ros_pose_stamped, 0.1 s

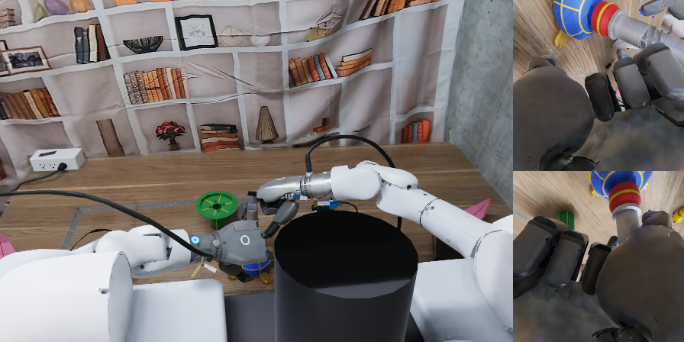R 502 5 118, -27 43 -86, -79 -61 -5, 44, tips -35 -146 229, -32 -197 229, -7 -148 128, 12 -151 122, 32 -151 116. L 420 -1 85, 42 -21 -88, 33 -87 36, 54, tips -47 138 233, -47 201 233, -12 147 136, 10 150 133, 29 151 125. Camera -204 71 813, 80 -8 -59, -10 -99 0
right_pose: {position: {x: 0.5022, y: 0.0047, z: 0.1180}, orientation: {x: -0.867, y: 0.422, z: 0.226, w: 0.139}}
right_gripper: {position: 0.0441}
right_thumb: {thumb_x: -0.0352, thumb_y: -0.1460, thumb_z: 0.2287}
right_index: {index_x: -0.0319, index_y: -0.1969, index_z: 0.2291}
right_middle: {middle_x: -0.0065, middle_y: -0.1479, middle_z: 0.1276}
right_ring: {ring_x: 0.0124, ring_y: -0.1509, ring_z: 0.1217}
right_little: {little_x: 0.0317, little_y: -0.1508, little_z: 0.1158}
left_pose: {position: {x: 0.4196, y: -0.0014, z: 0.0853}, orientation: {x: 0.948, y: 0.205, z: 0.191, w: 0.150}}
left_gripper: {position: 0.0536}
left_thumb: {thumb_x: -0.0472, thumb_y: 0.1375, thumb_z: 0.2335}
left_index: {index_x: -0.0474, index_y: 0.2012, index_z: 0.2332}
left_middle: {middle_x: -0.0124, middle_y: 0.1469, middle_z: 0.1360}
left_ring: {ring_x: 0.0102, ring_y: 0.1495, ring_z: 0.1327}
left_little: {little_x: 0.0287, little_y: 0.1514, little_z: 0.1251}

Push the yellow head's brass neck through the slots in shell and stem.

right_pose: {position: {x: 0.5046, y: 0.0011, z: 0.1238}, orientation: {x: -0.867, y: 0.422, z: 0.226, w: 0.138}}
right_gripper: {position: 0.0469}
right_index: {index_x: -0.0317, index_y: -0.1963, index_z: 0.2290}
left_pose: {position: {x: 0.4194, y: -0.0015, z: 0.0851}, orientation: {x: 0.948, y: 0.204, z: 0.191, w: 0.150}}
left_gripper: {position: 0.0562}
left_thumb: {thumb_x: -0.0469, thumb_y: 0.1382, thumb_z: 0.2334}
left_index: {index_x: -0.0471, index_y: 0.2004, index_z: 0.2331}
